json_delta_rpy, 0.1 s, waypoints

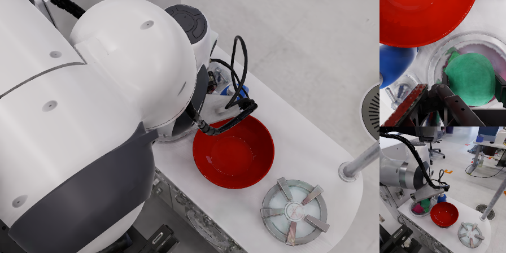R 570 86 84, 1 6 -100, -91 42 1, 54. Camera 322 -206 1036, 23 24 -94, 72 -69 0

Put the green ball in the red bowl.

{"arm": {"position": {"x": -14.7, "y": -10.3, "z": 45.7}, "rotation": {"roll": -0.5, "pitch": 1.1, "yaw": -1.2}, "grip": 0.15}}
